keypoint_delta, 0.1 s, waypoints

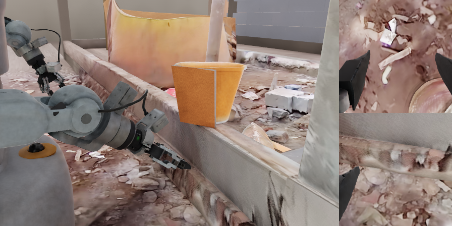R 23 337 626, 66 59 46, 58 0 -82, 92. L -445 324 1135, 47 88 2, -29 18 -94, 67. Camera 611, 0 32 95, 100 -1 0

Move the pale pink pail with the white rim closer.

L456493485461515518475513502
